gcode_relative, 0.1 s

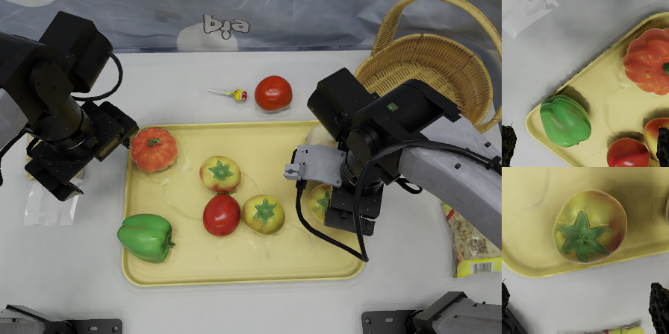R 206 -169 122, -6 -4 -100, 96 -28 -5, 93. L 254 206 161, -4 1 -100, 75 -66 -4, 93. Camera 55 -7 721, 32 -2 -95, -3 -100 1

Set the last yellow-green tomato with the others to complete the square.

T1 G91 G1 X0.4 Y0.1 Z0.3 A0.0 B0.0 C0.0 S94.0
T2 G91 G1 X1.3 Y5.8 Z0.0 A0.0 B0.1 C-0.3 S93.5
